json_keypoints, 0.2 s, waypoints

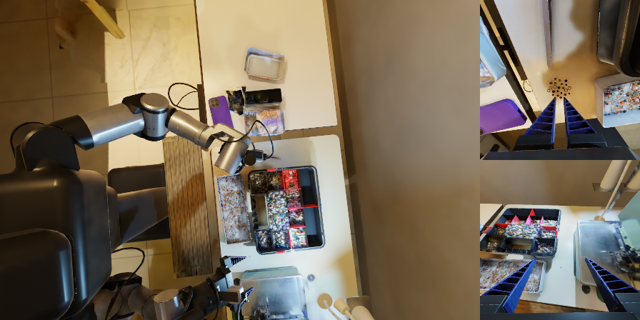R 438 -231 162, 80 10 -59, 11 -99 -1, 103. L 422 178 14, 0 0 -100, -17 -99 0, 17. Camera 446 110 1039, 0 5 -100, 99 -10 0
{"right": {"points": [342.2, -242.8, 232.7, 431.0, -169.7, 162.3, 445.0, -292.3, 160.8]}, "left": {"points": [421.4, 177.5, 133.6, 418.6, 159.3, 13.6, 425.0, 196.1, 13.7]}}

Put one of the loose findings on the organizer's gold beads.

{"left": {"points": [421.8, 177.5, 130.9, 418.8, 159.4, 10.8, 425.2, 196.4, 10.9]}}
